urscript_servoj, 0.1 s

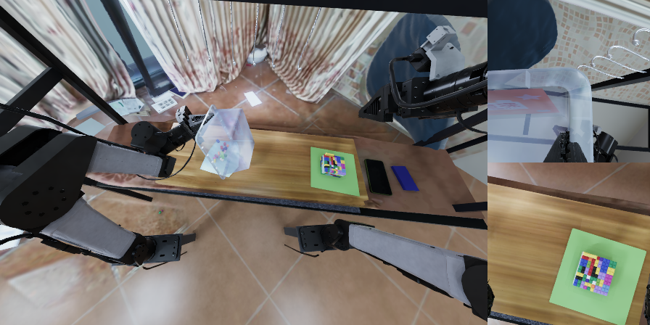R joints -12 78 100 -84 -7 -13, 282 -347 314, 48 2 -88, 4 -100 0, 94. L joints -15 111 38 86 44 -114, 387 81 202, 49 -86 17, 15 28 95, 2. Camera 59 -1 550, 41 -4 -91, -6 -100 2
servoj([-0.2160, 1.3593, 1.7382, -1.4578, -0.1201, -0.2237]) # right
rq_move(0) # right
servoj([-0.2670, 1.9322, 0.6653, 1.5021, 0.7696, -1.9913]) # left
rq_move(248) # left

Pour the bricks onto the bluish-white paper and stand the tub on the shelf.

servoj([-0.3155, 1.7995, 0.5912, 1.5284, 0.7020, -1.8720]) # left
rq_move(255) # left
